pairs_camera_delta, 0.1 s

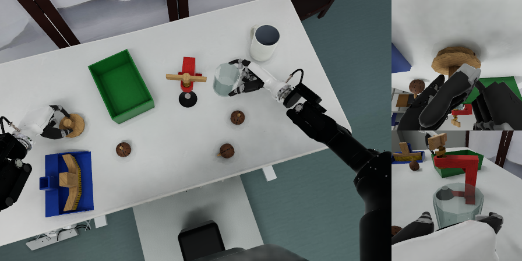R 107 -159 828, -94 14 33, -4 -96 29, 90, tips -18 115 191, -9 204 182, -25 143 149, -46 147 143, -68 151 138. L -389 -22 811, 62 4 78, -27 -93 26, 40, tips 44 113 189, 44 189 193, 49 130 148, 69 135 140, 89 138 129. Camera 810, 0 -27 -96

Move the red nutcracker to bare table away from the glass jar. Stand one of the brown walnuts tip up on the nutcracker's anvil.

R: position x=-2 y=-5 z=-5 rotation rx=+1.0 ry=-0.4 rz=+0.0 grip=+5 thumb thumb_x=+0 thumb_y=+1 thumb_z=+0 index index_x=+0 index_y=-1 index_z=+0 | L: position x=+0 y=+1 z=+1 grip=+7 thumb thumb_x=+0 thumb_y=+0 thumb_z=+0 index index_x=+0 index_y=-1 index_z=+0
